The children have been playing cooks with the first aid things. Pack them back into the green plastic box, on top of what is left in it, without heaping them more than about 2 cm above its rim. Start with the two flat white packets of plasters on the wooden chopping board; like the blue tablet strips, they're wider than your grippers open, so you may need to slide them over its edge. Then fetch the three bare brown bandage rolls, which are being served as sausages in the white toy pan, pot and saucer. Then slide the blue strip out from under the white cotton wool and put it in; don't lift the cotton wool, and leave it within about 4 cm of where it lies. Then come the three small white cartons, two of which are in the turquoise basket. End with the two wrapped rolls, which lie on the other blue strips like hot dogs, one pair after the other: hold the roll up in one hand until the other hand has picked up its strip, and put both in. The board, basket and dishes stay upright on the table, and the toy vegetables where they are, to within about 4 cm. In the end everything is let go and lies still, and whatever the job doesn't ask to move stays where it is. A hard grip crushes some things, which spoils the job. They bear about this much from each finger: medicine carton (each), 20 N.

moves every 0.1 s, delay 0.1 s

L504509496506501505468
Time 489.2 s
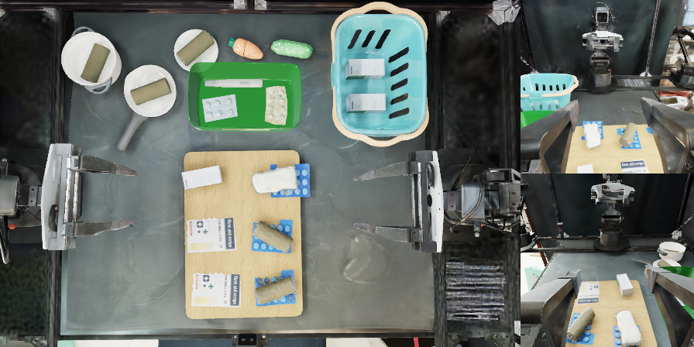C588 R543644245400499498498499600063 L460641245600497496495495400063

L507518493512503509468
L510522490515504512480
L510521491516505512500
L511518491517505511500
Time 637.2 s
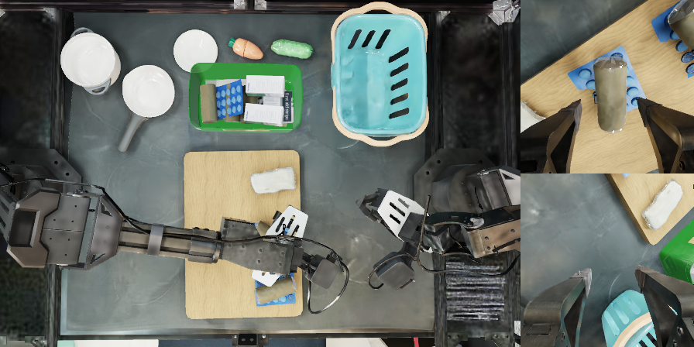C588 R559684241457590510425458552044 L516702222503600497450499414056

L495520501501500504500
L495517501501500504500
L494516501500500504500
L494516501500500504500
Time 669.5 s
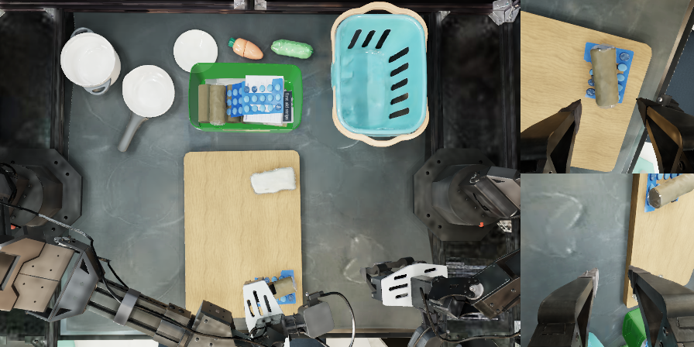C588 R560685212457590496410456494029 L515690192520598504527499404056

R498499499
hold
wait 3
L502511502498499504500
L504524504497498509500
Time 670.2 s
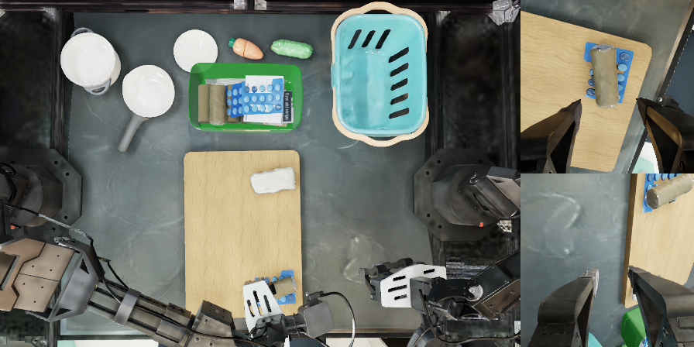C588 R559684211456590496410456494029 L515690192519598504527498404056

L505523505498499508500
L504528505499499506500
L503528501500500504500
L502529499500501504500
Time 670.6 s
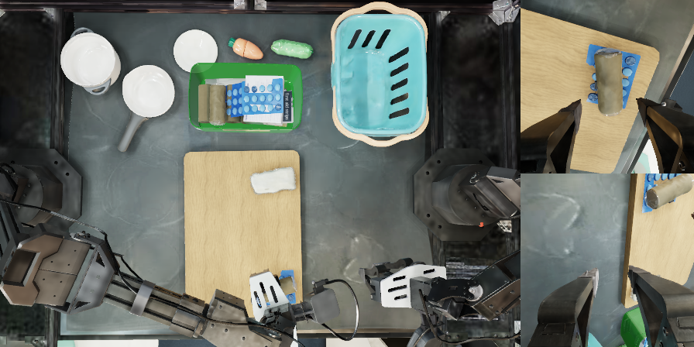C588 R559684211456590496410456494029 L517696194513599502530498405056

L501526499500501504500
L501522499
L502519501
L501519501
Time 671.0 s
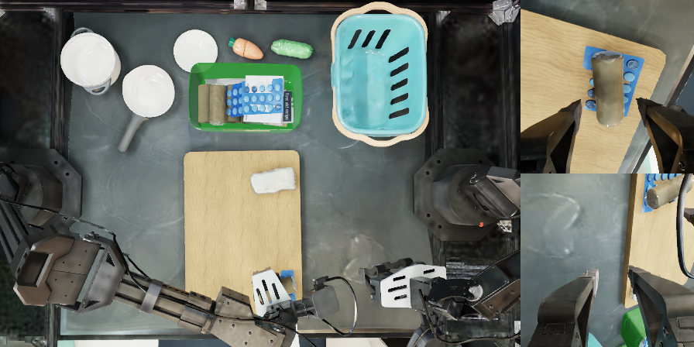C588 R559684211456590496410456494029 L517700193511599501529498404056

L500519500
L499520500
L498522501
L497521502
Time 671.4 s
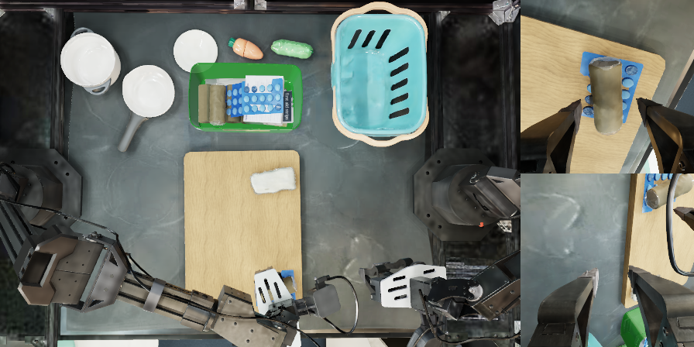C588 R559684211456590496410456494029 L519702193513599501529497404056

L497518502501500503500
L496516502501500503500
L496515501501501503500
L496515501501501503500
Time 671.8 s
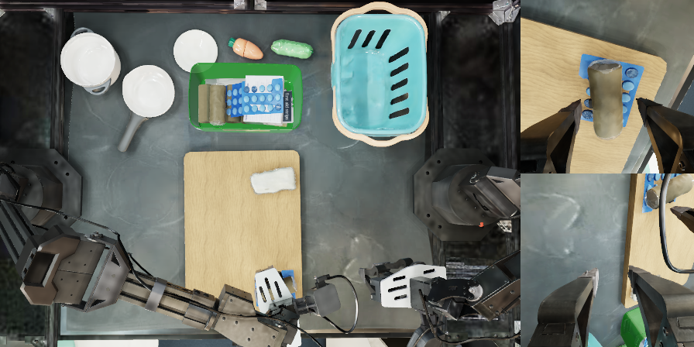C588 R559684211456590496410456494029 L519703193513599501529497404056

L495515502501500503500
L496511501
L498506501
L499503501
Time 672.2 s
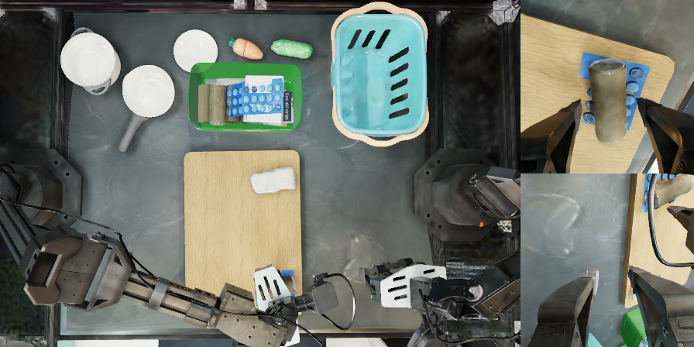C588 R559684211456590496410456494029 L518707193511599501529498404056

hold
hold
hold
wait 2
L500500499500500500462
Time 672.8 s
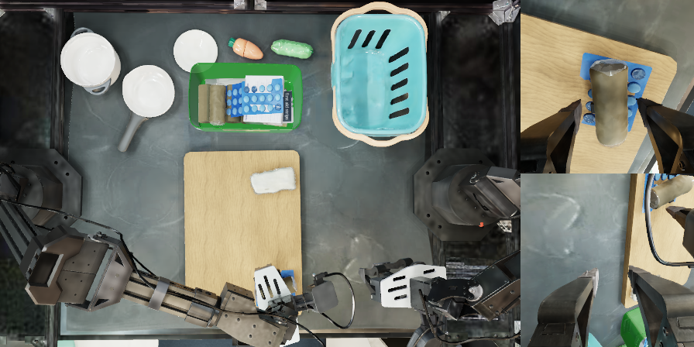C588 R559684211456590496410456494029 L518707194510599501529498404056

L500500500500500500462
L500499499500501500476
L500500499500500500491
L500499499500500500493
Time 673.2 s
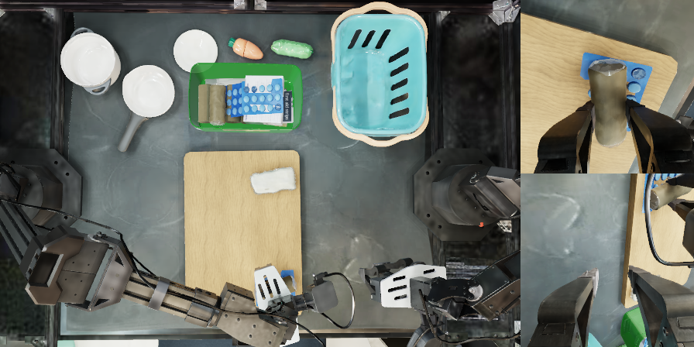C588 R559684211456590496410456494029 L518707194510599502529499404026

L500499499500500500493
L501499499500500500493
L499485501
L496471502499498499490
L492468514499492498490
L489467526498486496490
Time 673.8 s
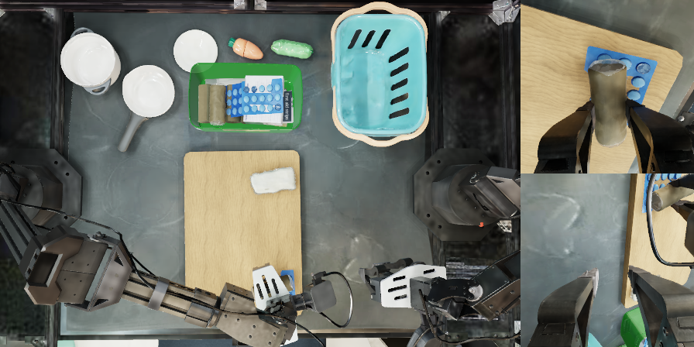C588 R559684211456590496410456494029 L515704195508600502532500405026

L489475530498486496490
R487505496 L488481534498485497490
R474510491 L485482535498484497490
R472510492 L486484530499486497490
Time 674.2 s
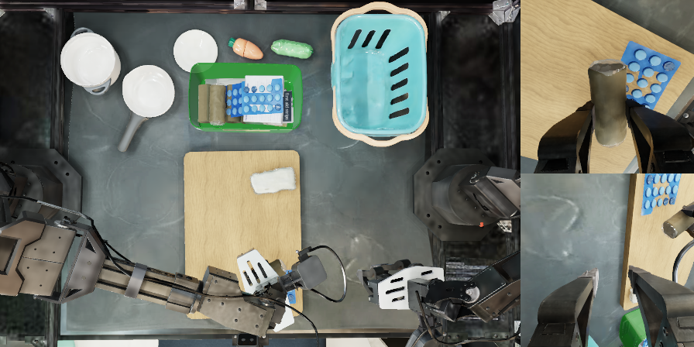C588 R556686209456590496410456493029 L511698206510600502549497413026

R469510492 L487484529499486497490
R466511490 L486486529499486497490
R463512490 L486486531499485497490
R462512489 L486486533499485497490
